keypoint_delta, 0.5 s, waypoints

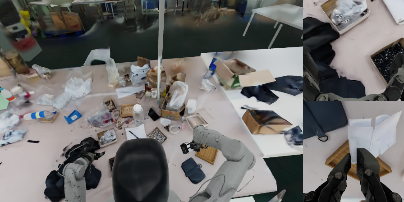R 304 1110 516, -1 100 1, -23 -1 97, 8. L -433 1040 482, 14 61 78, 98 2 -19, 120. Camera 1230, -2 73 68, 100 3 0

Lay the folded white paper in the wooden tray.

R595498519495500513515499497
